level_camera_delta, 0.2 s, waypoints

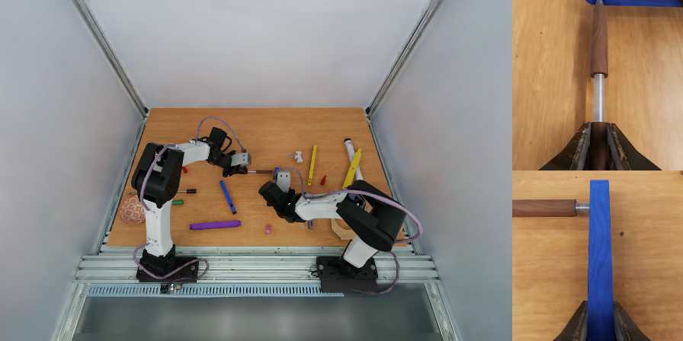R 89 827 395, -2 70 72, 100 2 1, 14. L -49 825 483, 70 71 0, 0 0 -100, 13. Camera 858, 0 86 51, 100 0 0

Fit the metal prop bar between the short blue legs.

R502506498498501498486 L500500501500500500487
